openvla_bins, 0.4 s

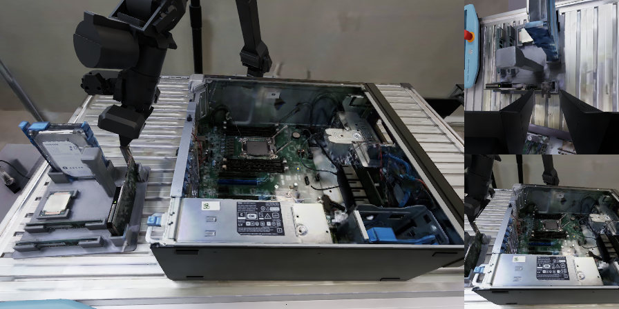R -211 -36 471, -41 77 48, -7 -56 83, 33. Camera 471, 6 -66 -75

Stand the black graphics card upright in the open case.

124 134 131 127 127 128 105
